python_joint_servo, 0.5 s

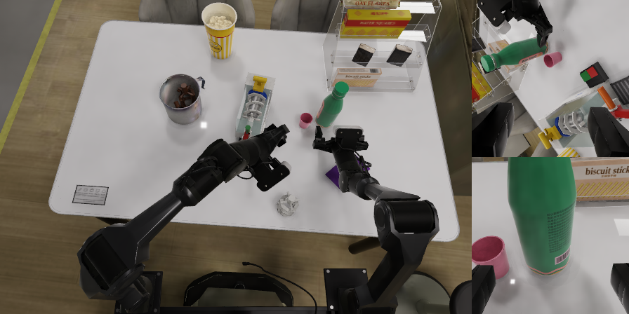R joints 3 115 -51 3 -41 2, 490 -254 75, 91 5 -41, 5 -100 -3, 89. L joints -46 100 -95 3 49 98, 339 -31 278, 51 -47 -72, -34 65 -68, 56. Camera 13 40 978, 38 1 -92, 6 -100 1
right.servo_j([0.059, 2.005, -0.882, 0.058, -0.710, 0.041])
right.gripper.move(0.089)
left.servo_j([-0.808, 1.742, -1.665, 0.057, 0.848, 1.703])
left.gripper.move(0.056)

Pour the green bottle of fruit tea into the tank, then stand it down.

right.servo_j([0.053, 2.008, -0.875, 0.010, -0.826, 0.038])
left.servo_j([-0.800, 1.750, -1.679, 0.033, 0.862, 1.717])
